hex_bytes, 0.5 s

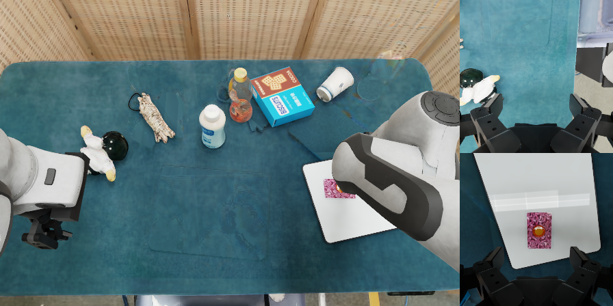R 325 736 230, 0 100 0, -2 0 -100, 85. L -274 563 109, 0 100 -2, -2 -2 -100, 85. Camera 867, 1 93 36, 100 -2 0

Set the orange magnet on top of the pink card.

7FF8007F580080080000A800800800800800800000
